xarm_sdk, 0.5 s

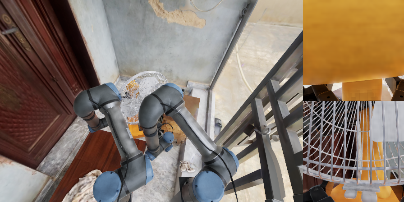R 542 87 141, 77 62 12, 63 -77 -6, 82. L 678 121 277, 37 -91 15, -93 -37 5, 78. Camera -103 27 1153, 63 0 -77, 0 -100 0
right.set_servo_cartesian([542.2, 86.6, 141.5, -26.3, -82.2, -114.8])
right.set_gripper_position(798)
left.set_servo_cartesian([678.0, 121.4, 277.4, 18.8, -80.6, 93.2])
left.set_gripper_position(754)

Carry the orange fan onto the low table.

right.set_servo_cartesian([529.6, 104.0, 129.5, -25.2, -81.8, -112.7])
left.set_servo_cartesian([662.0, 147.4, 267.2, 16.2, -80.9, 99.0])
left.set_gripper_position(749)
